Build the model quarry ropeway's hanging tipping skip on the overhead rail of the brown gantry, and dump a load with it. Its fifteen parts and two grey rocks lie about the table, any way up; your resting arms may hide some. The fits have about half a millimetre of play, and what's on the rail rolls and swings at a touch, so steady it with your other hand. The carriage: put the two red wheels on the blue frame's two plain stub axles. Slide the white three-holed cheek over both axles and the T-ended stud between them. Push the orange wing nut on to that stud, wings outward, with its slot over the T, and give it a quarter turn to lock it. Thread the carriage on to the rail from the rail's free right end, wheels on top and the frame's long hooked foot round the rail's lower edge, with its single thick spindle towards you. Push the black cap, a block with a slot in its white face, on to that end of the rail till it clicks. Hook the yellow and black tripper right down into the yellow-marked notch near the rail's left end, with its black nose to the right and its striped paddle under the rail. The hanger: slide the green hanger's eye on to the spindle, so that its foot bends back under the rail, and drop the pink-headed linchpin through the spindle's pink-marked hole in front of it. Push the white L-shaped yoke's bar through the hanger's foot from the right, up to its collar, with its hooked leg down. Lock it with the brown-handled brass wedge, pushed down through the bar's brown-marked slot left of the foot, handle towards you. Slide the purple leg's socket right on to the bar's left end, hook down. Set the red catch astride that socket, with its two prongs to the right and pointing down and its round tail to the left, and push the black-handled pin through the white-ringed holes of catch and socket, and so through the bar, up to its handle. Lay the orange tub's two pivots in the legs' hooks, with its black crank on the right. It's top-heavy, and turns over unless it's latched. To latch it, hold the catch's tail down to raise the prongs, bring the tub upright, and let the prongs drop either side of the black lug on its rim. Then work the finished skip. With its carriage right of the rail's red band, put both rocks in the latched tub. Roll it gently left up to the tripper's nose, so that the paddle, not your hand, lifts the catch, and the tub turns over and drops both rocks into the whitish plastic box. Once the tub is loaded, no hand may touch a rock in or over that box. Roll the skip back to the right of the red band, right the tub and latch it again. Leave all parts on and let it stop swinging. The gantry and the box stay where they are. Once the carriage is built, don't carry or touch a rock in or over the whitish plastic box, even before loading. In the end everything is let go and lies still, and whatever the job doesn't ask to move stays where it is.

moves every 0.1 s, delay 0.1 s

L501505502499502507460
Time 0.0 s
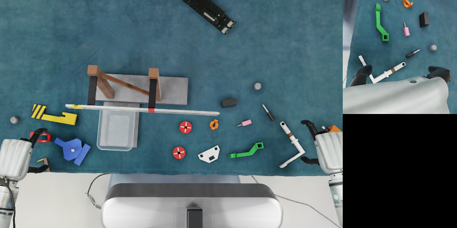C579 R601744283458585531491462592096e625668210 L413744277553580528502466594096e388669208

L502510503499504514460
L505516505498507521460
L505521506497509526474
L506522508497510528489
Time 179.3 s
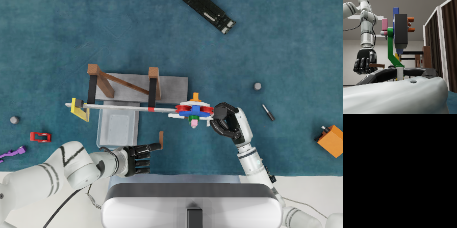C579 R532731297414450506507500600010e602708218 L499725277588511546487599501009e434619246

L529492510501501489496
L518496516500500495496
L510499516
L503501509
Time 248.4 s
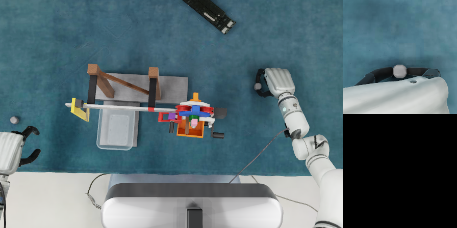C579 R579780333451587499497499600023e599691244 L410737280553580528502465594039e391663223

R500479501
R500478500
R499486500
R499495500
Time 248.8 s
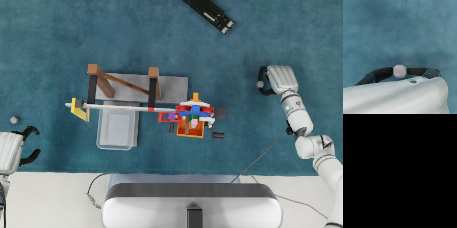C579 R579772333451587499497499600023e603685243 L410737280553580528502465594040e391663223

hold
hold
hold
R496494497504497498490
R493487493508494495490
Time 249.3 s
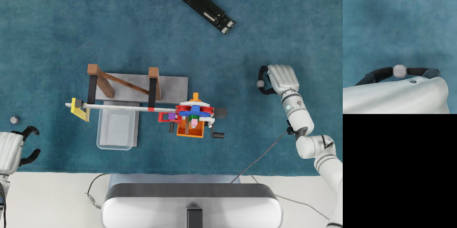C579 R579772333452587500496498600023e605685242 L410737280553580528502465594040e391663223

R488475488515489492490
R484468483521486489490
R482466477524483486490
R482467473525481485490
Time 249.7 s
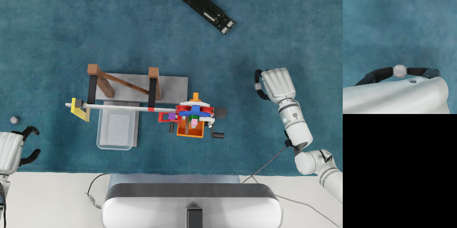C579 R573762328465593514477477594023e610684236 L410737280553580528502465594040e391663223

R484469471525479484490
R486472469524479484490
R487476468524478483490
R487478468524477483490
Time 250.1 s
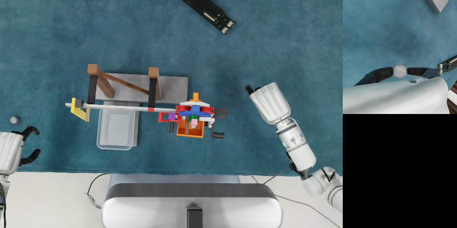C579 R566749316479590539443456570023e614683230 L410737280553580528502465594040e391663223

R486481468523476483490
R485482468523475483490
R483484468522473483490
R480486468520472484490
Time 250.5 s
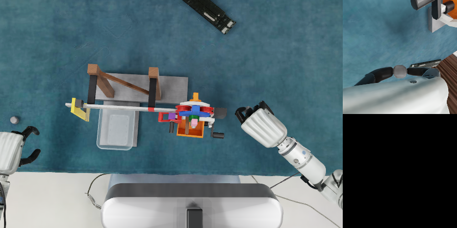C579 R559741302482577561414457528023e615682230 L410737280553580528502465594040e391663223

R475488471519470484490
R472489473517469485490
R465490477515468486490
R460491479513468486490
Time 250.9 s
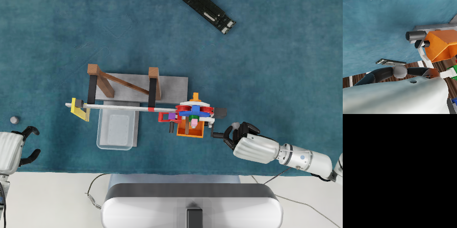C579 R548736290469565569405477479023e612677237 L410737280553580528502465594040e391663223

R452492486510469488490
R447493491507471489490
R451498500504477492490
R458503506502483494490
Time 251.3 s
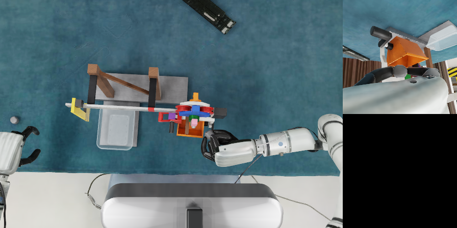C579 R529733285451563560420496440023e601671250 L410737280553580528502465594040e391663223

R474510510501491497490
R487513510501496499490
R495513507
R496510503
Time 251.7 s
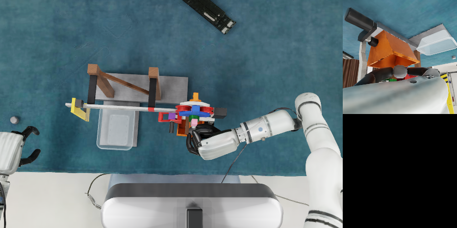C579 R519737289447564555427500431023e588677256 L410737280553580528502465594040e391663223

R498505501
hold
hold
hold
